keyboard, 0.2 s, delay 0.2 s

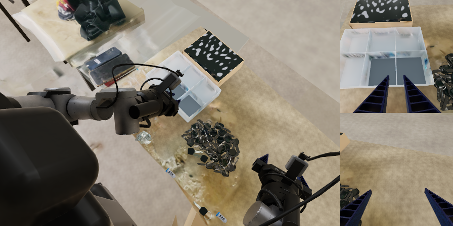R 348 846 149, 42 61 67, 85 0 -53, 103. L 22 889 394, 53 70 47, 67 0 -74, 29. Camera 958, 0 94 35, 100 0 0

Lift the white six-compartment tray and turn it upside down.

L> d1 f2 w2
